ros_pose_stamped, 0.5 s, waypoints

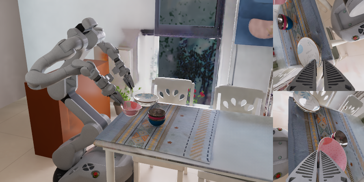R 314 -133 162, 51 39 -77, 86 -20 47, 3. L 227 291 127, 59 -20 -79, -73 29 -62, 21. Camera 965 -1676 856, -31 89 -34, 94 33 0
right_pose: {position: {x: 0.3142, y: -0.1325, z: 0.1619}, orientation: {x: 0.697, y: 0.631, z: 0.339, w: 0.029}}
right_gripper: {position: 0.0031}
left_pose: {position: {x: 0.2266, y: 0.2910, z: 0.1272}, orientation: {x: -0.535, y: 0.779, z: -0.261, w: 0.197}}
left_gripper: {position: 0.0214}

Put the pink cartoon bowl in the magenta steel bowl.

right_pose: {position: {x: 0.4271, y: -0.0849, z: 0.2083}, orientation: {x: 0.650, y: 0.674, z: 0.351, w: 0.023}}
right_gripper: {position: 0.0000}
left_pose: {position: {x: 0.2266, y: 0.2910, z: 0.1271}, orientation: {x: -0.535, y: 0.779, z: -0.260, w: 0.197}}
left_gripper: {position: 0.0230}
